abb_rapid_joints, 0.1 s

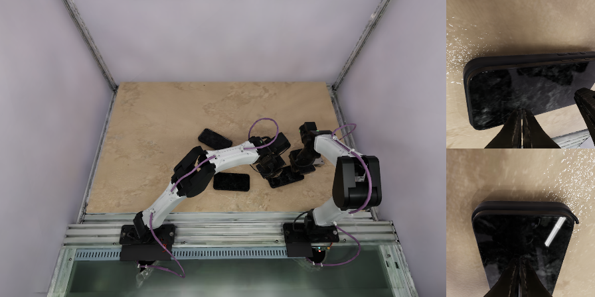R joints 2 90 52 -52 -8 75, 246 -275 40, -2 13 -99, -96 -28 -1, 0. L joints -61 136 112 -43 15 -88, 227 -198 47, -5 -46 -89, 42 -81 40, 0. Camera -172 34 970, 49 -1 -87, -1 -100 1
T_ROB_R: MoveAbsJ [1.8,90.1,51.6,-52.2,-7.6,75.1], vmax, fine, tool0;
T_ROB_R: g_MoveTo 0.0;
T_ROB_L: MoveAbsJ [-61.4,135.8,112.2,-43.4,15.4,-88.3], vmax, fine, tool0;
T_ROB_L: g_MoveTo 0.0;

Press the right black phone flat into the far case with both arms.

T_ROB_R: MoveAbsJ [1.5,91.1,49.6,-49.5,-7.6,75.2], vmax, fine, tool0;
T_ROB_L: MoveAbsJ [-61.6,136.8,109.4,-40.7,15.2,-88.7], vmax, fine, tool0;
